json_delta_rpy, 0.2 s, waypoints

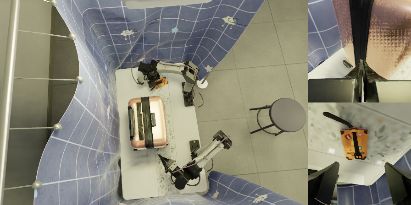R 239 -348 96, 8 1 -100, 35 -94 2, 85. L 267 217 303, 67 -74 -4, -74 -67 1, 0. Camera 283 200 1528, -1 -25 -97, -100 9 -1

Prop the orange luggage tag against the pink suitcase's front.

{"right": {"position": {"x": -18.7, "y": 3.0, "z": -7.2}, "rotation": {"roll": -0.6, "pitch": 4.6, "yaw": 0.5}, "grip": 1.00}, "left": {"position": {"x": -0.2, "y": -0.2, "z": 0.1}, "rotation": {"roll": 0.0, "pitch": 0.0, "yaw": -0.1}}}
